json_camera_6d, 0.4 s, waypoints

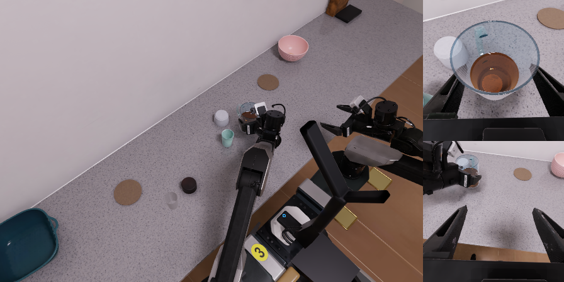R 420 -86 1025, -67 -33 66, 67 -65 35, 94. L 162 -93 1195, -28 -49 82, 95 -27 17, 95. Camera 1024, 0 -54 -84
{"right": {"position": [0.420, -0.086, 1.025], "rotation": [-0.318, -0.679, -0.662, 0.673, -0.654, 0.347], "gripper": 0.094}, "left": {"position": [0.162, -0.093, 1.195], "rotation": [-0.136, -0.828, -0.545, 0.949, -0.267, 0.168], "gripper": 0.095}}

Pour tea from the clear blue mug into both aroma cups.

{"right": {"position": [0.420, -0.086, 1.025], "rotation": [-0.318, -0.679, -0.662, 0.673, -0.654, 0.347], "gripper": 0.094}, "left": {"position": [0.157, -0.096, 1.198], "rotation": [-0.141, -0.824, -0.549, 0.945, -0.277, 0.173], "gripper": 0.095}}
